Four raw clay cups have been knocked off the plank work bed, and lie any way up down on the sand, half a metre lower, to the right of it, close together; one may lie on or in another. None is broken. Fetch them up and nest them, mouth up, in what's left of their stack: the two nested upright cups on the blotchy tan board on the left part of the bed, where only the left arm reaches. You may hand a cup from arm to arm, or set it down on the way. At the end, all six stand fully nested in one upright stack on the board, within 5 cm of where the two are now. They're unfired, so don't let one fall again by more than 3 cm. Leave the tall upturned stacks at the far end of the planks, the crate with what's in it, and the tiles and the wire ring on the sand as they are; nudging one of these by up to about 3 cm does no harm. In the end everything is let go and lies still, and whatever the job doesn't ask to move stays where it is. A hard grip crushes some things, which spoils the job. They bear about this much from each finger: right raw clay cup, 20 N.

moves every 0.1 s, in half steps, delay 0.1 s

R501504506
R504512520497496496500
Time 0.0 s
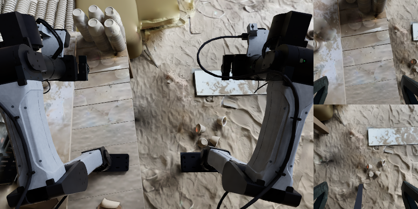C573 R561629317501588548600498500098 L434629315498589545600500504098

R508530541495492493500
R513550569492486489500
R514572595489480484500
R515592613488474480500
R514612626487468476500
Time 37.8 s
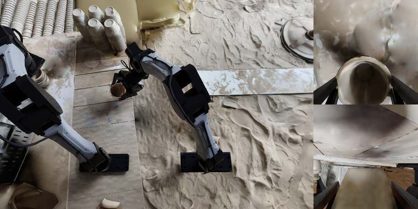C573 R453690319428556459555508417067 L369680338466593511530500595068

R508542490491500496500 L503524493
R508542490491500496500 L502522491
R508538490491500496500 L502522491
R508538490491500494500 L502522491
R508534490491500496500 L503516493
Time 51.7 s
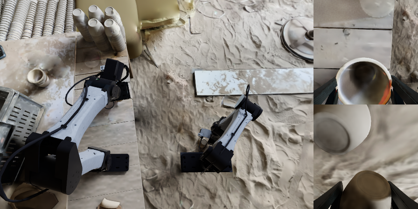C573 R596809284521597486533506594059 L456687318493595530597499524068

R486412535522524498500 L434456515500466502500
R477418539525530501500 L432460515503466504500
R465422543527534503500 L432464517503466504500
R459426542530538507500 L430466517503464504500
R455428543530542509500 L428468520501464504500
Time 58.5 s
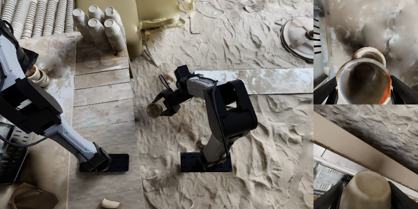C573 R496699304426564477555537425059 L371670336468595506520501598068

L487560517
L487548517
L488538514
L490530512
L492524510
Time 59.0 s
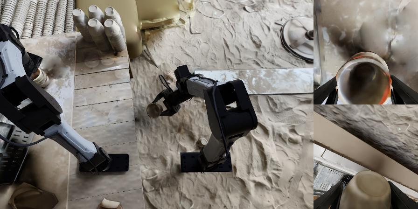C573 R496699304426564477555537425059 L370677337467594507521500598068

L492520510
L493520507
L495520507498504498526
L495520507498504498526
L495520505498504498515
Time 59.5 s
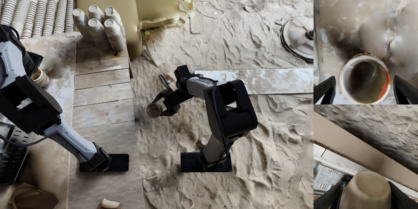C573 R496699304426564477555537425059 L369678337467594508521499598085

L496516503
L498506500
hold
L504480499
L508460499
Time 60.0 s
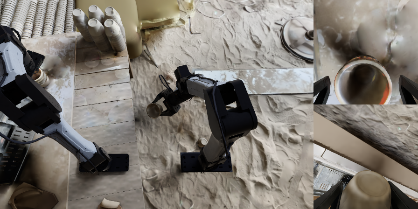C573 R496699304426564477555537425059 L369680338468594507523500597093

L529442490498502500500
L550430484496504501500
L574442474494508503500
L592444468495512505500
L599456463495514507500
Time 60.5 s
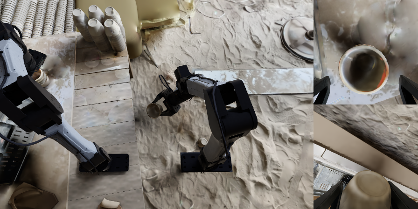C573 R496699304426564477555537425059 L375676336469595506526503596093

L593470462496514509500
L584482462496512509500
L579486467498512513500
L578484471503514514500
L576484473503514514500
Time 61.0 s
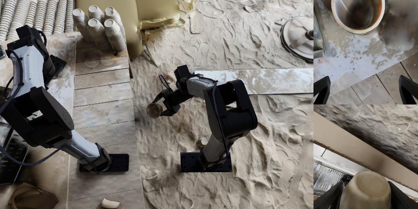C573 R496699304426564477555537425059 L395675329469595504539509592093

L576482473507512515500
L574484472509512515500
L574488470509510515500
L572486470513510516500
L572488470517510515500
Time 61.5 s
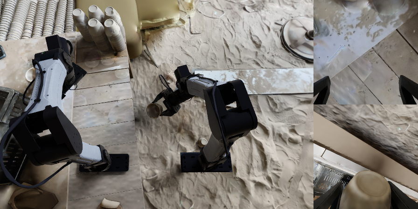C573 R496699304426564477555537425059 L412677322466594508551511585093

L571488468519508515500
L569486469523508512500
L569488469527508511500
L569490467527506511500
L569490467530508509500
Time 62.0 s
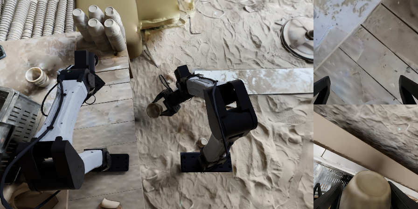C573 R496699304426564477555537425059 L429679315463591520562507578093

L567488469535508504500
L565490465537506501500
L567488465538508497500
L569490467539510493500
L554492472535506491500
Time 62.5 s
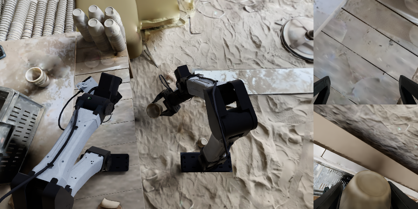C573 R496699304426564477555537425059 L445679307468585541573495568093

L554492474534508487500
L558492473534510485500
L548492477530510486500
L552492476529510480500
L554492474528512476500
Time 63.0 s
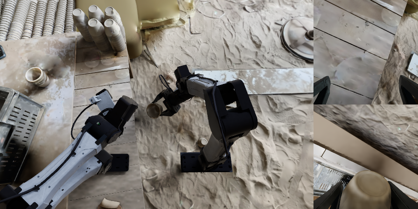C573 R496699304426564477555537425059 L459680300483579559581478554093

L545494477523510481500
L548492477522510476500
L555492477523510471500
L547496481520510476500
L553496480519508470500
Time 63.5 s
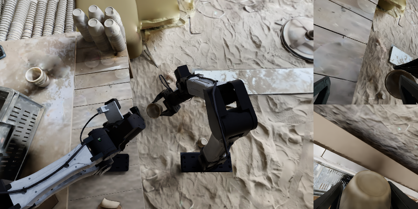C573 R496699304426564477555537425059 L471681293504573568585461537093

L554492484518506466500
L557492481516508466500
L551494492512504467500
L543496504511498470500
L540500509509498474500
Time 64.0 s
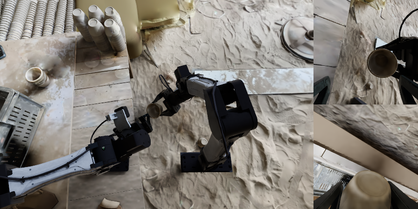C573 R496699304426564477555537425059 L482683289522567571581447525093

L536500507508498478500
L534496506508500480500
L529492505506500480500
L525492505507498482500
L525494503505498483500
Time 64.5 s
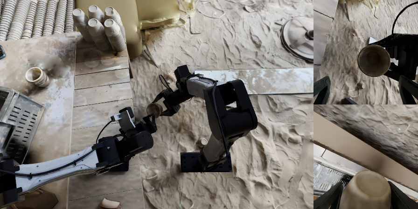C573 R496699304426564477555537425059 L487684289528564572577440523093

L523498502505500485500
L521498502503500485500
L514494501504500487500
L513492502504500489500
L508492500502500491500
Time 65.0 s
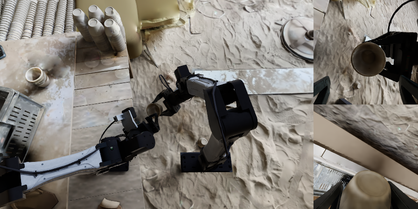C573 R496699304426564477555537425059 L490685290531561572574436522093

L506494499503500493500
L504494499
L502496498
L502496500
L500496500
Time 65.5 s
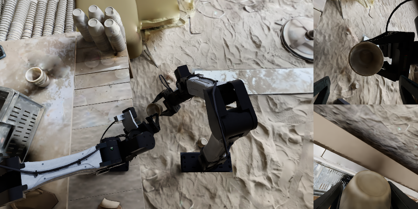C573 R496699304426564477555537425059 L491685290533561573573435521093

L500496502
L498496500
hold
L507510515500500498500
L513524528499500496500
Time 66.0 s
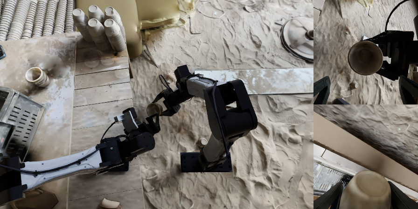C573 R496699304426564477555537425059 L491685290534560573572434521093

L522530539
L529530537499506496500
L536512528500510492500
L537502526502512489500
L533498522504510491500
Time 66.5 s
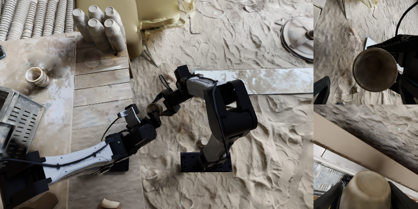C573 R496699304426564477555537425059 L492692296530562572572435525093

L528502521503510495500
L523506516502508498500
L519504515501508496500
L516502511502508498500
L514502512502508498495
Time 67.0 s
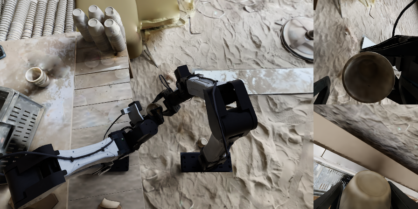C573 R496699304426564477555537425059 L495694299533560573571433523093

L514506512502508500495
L512508510500506500495
L511504506500506500495
L509500504500506498495
L507498503500506500495
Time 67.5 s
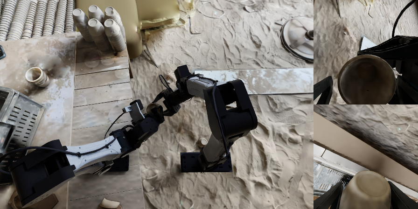C573 R496699304426564477555537425059 L496695301534560572571433522085

L507500503500504500495
L506502501500504500495
L504500501500504500495
L502500502500504500495
L502498502500502500495
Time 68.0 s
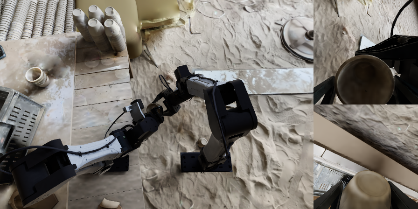C573 R496699304426564477555537425059 L497695301535560572571433521077

L502500500500502500495
L502500500500500500495
L500500500500500500495
L500500500500500500495
L500500500500500500495
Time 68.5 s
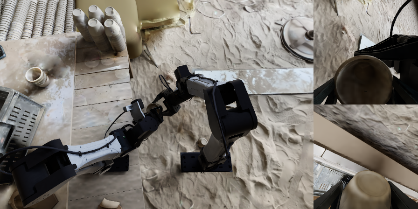C573 R496699304426564477555537425059 L497695301536560572571432521069

L500500500500500500495
L500500500500500500495
L500500500500500500495
L500500500500500500508
hold
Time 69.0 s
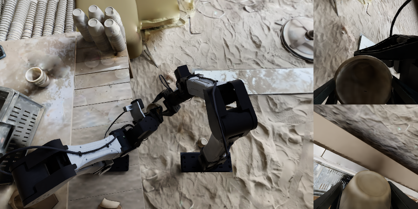C573 R496699304426564477555537425059 L497695301536560572571432520068

hold
hold
R500500500500500500537
R500500500500500500537
R500500500500500500521
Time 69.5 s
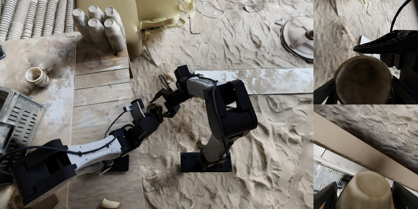C573 R496699304426564477555537425084 L497695301536560572571432520068

hold
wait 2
R515488503 L495492493
R530476509 L489486486
R555476510508496499500 L477472476500498500500
R575480510516494497500 L467464467
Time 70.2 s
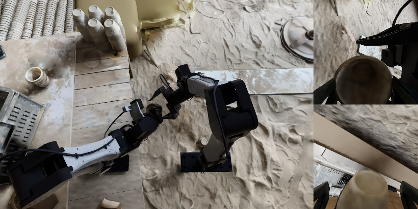C573 R498698305426564477555536425095 L497693300537559572570432520068

R580508493523486494500 L442468474496490509500
R576528484531480490500 L420476485493484518500
R567548475536474487500 L406486499491476526500
R564562472538472487500 L400482511489472529500
R559568479542472486495 L402482519489472529500
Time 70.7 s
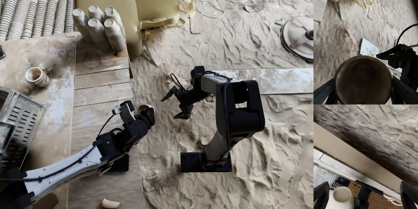C573 R512702305430568480560542432095 L487685297532560573570433523068

R559572487544472486495 L402480521489472529500
R559578489544472484495 L406482518489472527500
R557582489541472482495 L412480517486474523500
R557582489539472482495 L416476520486474521500
R557582491537472481495 L419474521485474519500
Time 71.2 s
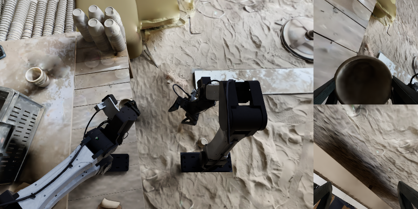C573 R521715300438577486572549451087 L469682303506567574572446544068

R557582491537472481495 L423476521485474517500
R557582491537470481495 L423478521483474516500
R557580491535470479500 L423476521482474514500
R558580493535470479500 L423474523484474511500
R558578493534470477500 L425472522483476509500
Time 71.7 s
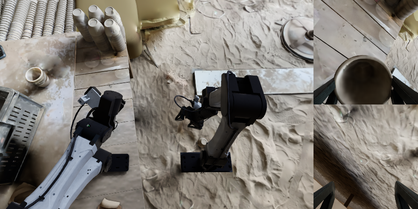C573 R531730296447584490582548469080 L452678308483574565564458565068

R560578493532470478500 L425472524483478509500
R560578493530470476500 L427472524483480507500
R560578495530470476500 L427472524483480505500
R560576493528468474500 L427474524482482503500
R559574491526468475500 L425470524482482503500
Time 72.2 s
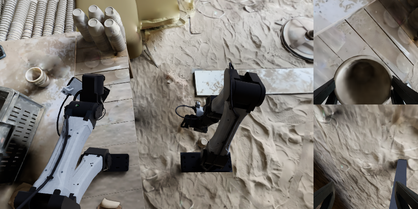C573 R541745292457590495590542488080 L435676314468581550552471580068

R560574493524468475500 L427472524482484501500
R562574492521468474500 L427474522482486501500
R562574492519468474500 L427474522482488499500
R562572494519468474500 L427474522481490497500
R561572490516468475500 L427474522481490497500
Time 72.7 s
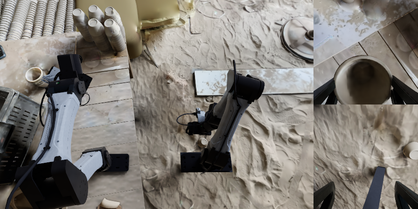C573 R550761289469595498595531506080 L419672320462585536540481589068

R561570488514468475500 L428476520481492495500
R561570488511468473500 L430478517480494494500
R561570487509468474500 L430478517480496494500
R560570483505468475500 L430478517480496492500
R559568481503468475500 L432478517480498492500
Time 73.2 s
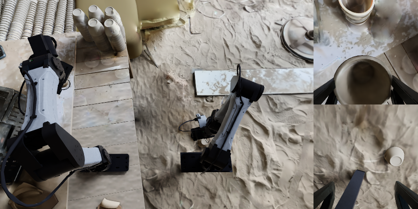C573 R560776287482598499596518522080 L402667327462589524533489594068

R559566479499466476500 L437482514480500490500
R557564477498466478500 L445484508482500489500
R541542480497474482500 L469490498484502491500
R536536477495476485500 L480492494486502492500
R530534476493478487500 L486494492488502492500
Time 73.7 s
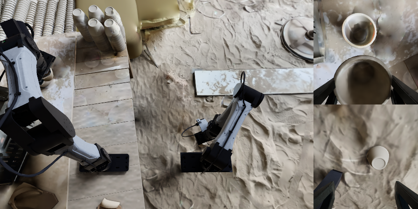C573 R570789285493600498593507537080 L389664332465592516531495595068

R530538478494480489500 L483492497490500492500
R521528474494484491500 L485494497491500494500
R518520474492486491500 L491496494493500495500
R516516477493488493500 L497498494493500495500
R515516481495490493500 L497496494495500495500
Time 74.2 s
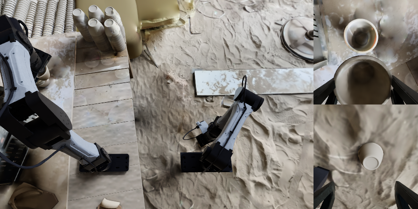C573 R575795283499600497589502545080 L386663333467593513532498595068

R512514479493490495500 L495496497495498497500
R508514476493490495500 L495496495495498497500
R508514476493492495500 L495496495495498497500
R507514474493492497500 L493494495
R506510477493494497500 L495496495
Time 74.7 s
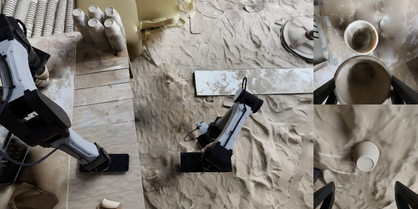C573 R577798283503600496587500549080 L385663333468594512532498595068

R502504479493496497500 L499496494
R499500482494496499500 L501498494
R498498480494498499500 L501498494
R496498480 L501498496
R496498480 L501498496
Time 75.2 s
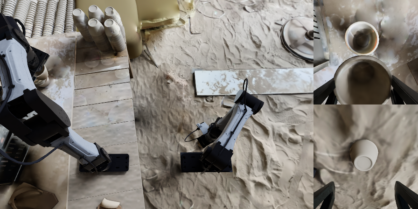C573 R579799283504600495586499550080 L384663333468594512532499595068

R494498481 L501498496
R493498483
R493498485
R494500491
R497500496
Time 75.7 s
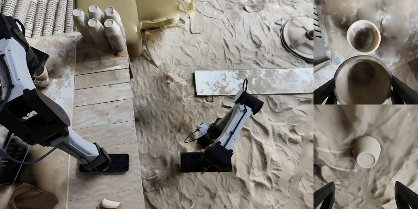C573 R578799281504600493586500551080 L385663332469594510531500595068

hold
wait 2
R496520503500500498500 L476500511
R495538507497500496500 L453500519
R498556509 L435506522
R500560510499502494500 L433514521
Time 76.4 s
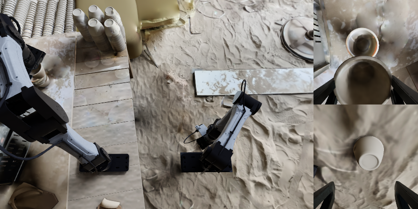C573 R577803280504600492585501552080 L380662335468594511530498596068

R503558507 L452532513496504499500
R505552505 L468542512496506499500
R505540505 L483542507498508498500
R507532507 L490540510500506500500
R508526509 L495542507
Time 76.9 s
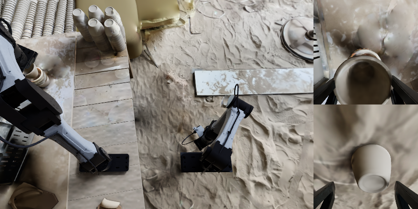C573 R577814279505599491585500552080 L371667337469595510529499596068

R507524507 L499542504
R507522507 L499538504
R507520505 L499530504
R507518507 L499528504
R507512507 L498524502
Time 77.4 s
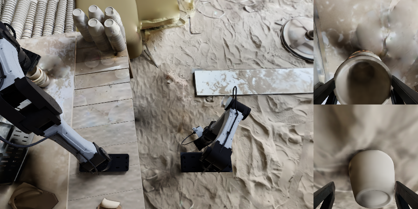C573 R577818279506599491586500552080 L370673337469595510529499596068

R507510507502500498495 L500522502
R507512507502500498495 L500522502
R507512507502500498495 L500522500
R505508507502500500495 L502516500
R505504507502500500495 L500510502
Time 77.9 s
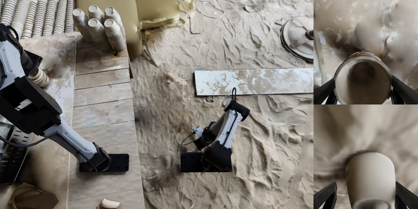C573 R577820279506599491586499551074 L370676337469595510530499596068

R505502507502500500495 L502510500
R505502507502500500495 L502510500
R505502507502500500495 L502510500
R503502507502500500495 L502508500
R503502506500500500495 L502504500
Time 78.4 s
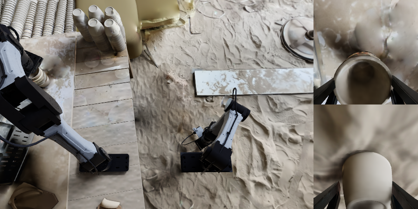C573 R578820279507599491586499551065 L370677338469595510530499595068

R501500504500500500495
R500500502500500500495
R498500500500500500495 L504502497
R500500500500500500495 L504502497
R500500500500500500495 L504502497
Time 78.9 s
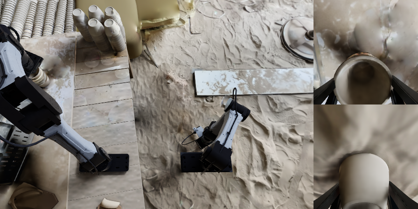C573 R578821280507599491586499551059 L370677338469594511531499595068

R500500500500500500495 L504502497
R500500500500500500508 L504502497
hold
hold
hold
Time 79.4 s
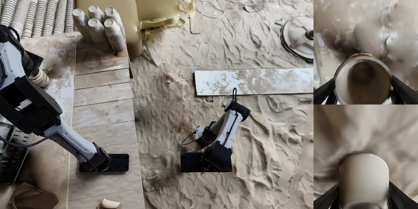C573 R578821280507599491586499551058 L370677338469594511531499595068

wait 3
R514484520504500497500 L502502498498500498526
R528466541509500494500 L502502498498500498526
R525448538507500495500 L500500500500500500515
R528436541509500494500 L497496505
R526428540511500494500 L497496505
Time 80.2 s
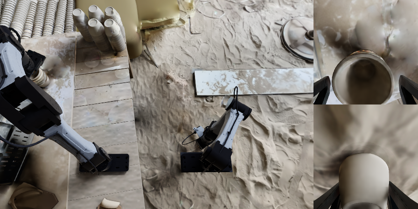C573 R578817280506599490586500551058 L371678337470595510531500595093

R518424531509500494500 L495494507
R503416528510502498500 L499474504
R496412531513504502500 L501456504
R485412541517508505500 L521436502506502497500
R477416551520512508500 L539422501507504493500
